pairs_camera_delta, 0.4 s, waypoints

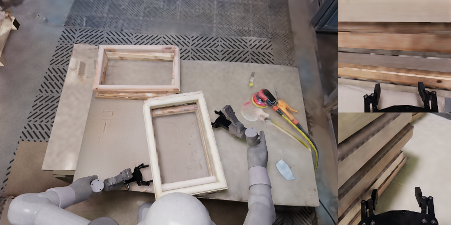R 238 26 1375, -63 -37 69, 70 -65 29, 69. L -103 306 1254, 89 -16 42, 33 86 -39, 70. Camera 1314, 0 -41 -91

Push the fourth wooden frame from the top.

R: position x=-5 y=+1 z=-2 rotation rx=+0.1 ry=-0.8 rz=-0.6 grip=+1 | L: position x=+4 y=-3 z=-5 rotation rx=+0.1 ry=+1.0 rz=+0.2 grip=+1
